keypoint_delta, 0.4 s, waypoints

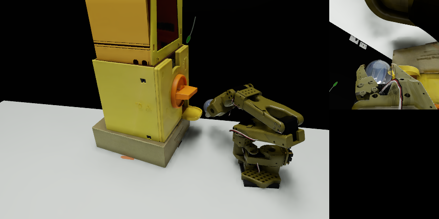R 123 359 592, -28 73 62, -83 14 -54, 45. Camera 446, -3 50 86, 100 5 0

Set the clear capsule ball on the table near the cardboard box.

R491530510515553426545543438
